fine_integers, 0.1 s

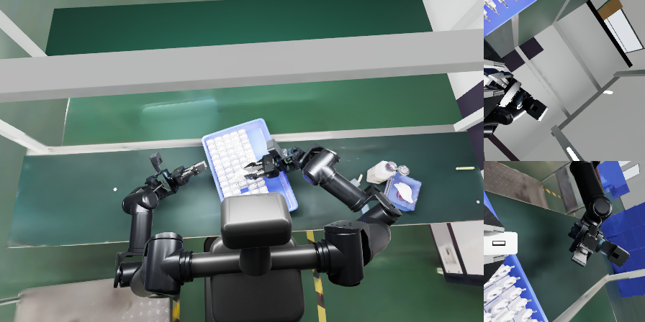R 318 -12 207, -11 91 -40, 95 -3 -31, 24. L 352 166 230, 30 -93 23, -61 0 79, 24. Camera 35 22 1250, 31 -1 -95, -7 -100 -1
31798,-1231,20731,-16084,-12728,-7076,2365,35154,16620,22965,13680,-2163,7847,2368

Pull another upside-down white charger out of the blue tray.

32569,-1281,21215,-15813,-10856,-7534,0,35115,15681,22971,13657,-2144,7843,2268
